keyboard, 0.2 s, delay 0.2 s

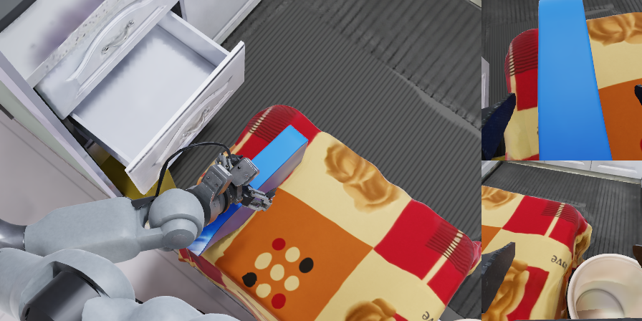R 409 1042 -61, 31 56 77, 92 0 -38, 100. L 39 1114 340, 49 73 48, 70 0 -72, 100. Camera 1272, 0 95 31, 100 0 0

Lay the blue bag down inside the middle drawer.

L> d6 f11 w5 k2 j2
